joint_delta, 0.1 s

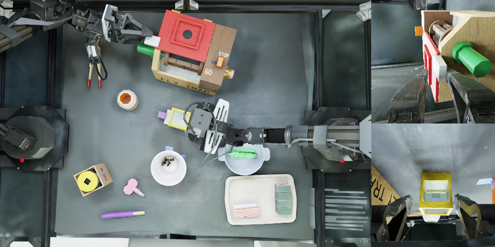R joints -2 7 40 -95 12 105, 53 -21 59, 22 67 -71, -96 29 -2, 64. L joints 64 18 26 89 -77 40, 269 99 177, -28 -95 -15, -1 16 -99, 22. Camera -8 -1 910, 6 0 -100, 1 -100 0

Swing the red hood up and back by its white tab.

R518437526717504300501 L498498488509495451499
